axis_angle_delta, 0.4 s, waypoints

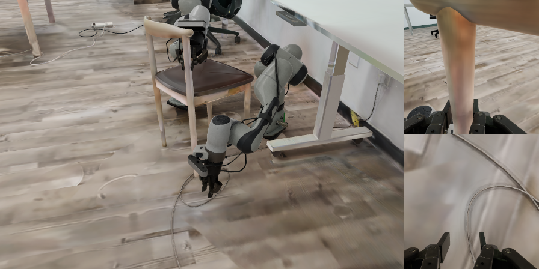R -740 -341 66, -17 8 -98, 39 92 0, 44. L -637 -176 569, -85 -37 -37, -39 92 -4, 31. Camera -1655 -947 1107, 68 47 -56, 57 -82 0

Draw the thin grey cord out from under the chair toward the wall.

right position: -0.3 0.0 0.1; rotation: 0.40 0.84 0.36 0.4; gripper: 4.4
left position: 1.6 0.5 2.8; rotation: -0.82 0.33 0.47 4.0; gripper: 0.0
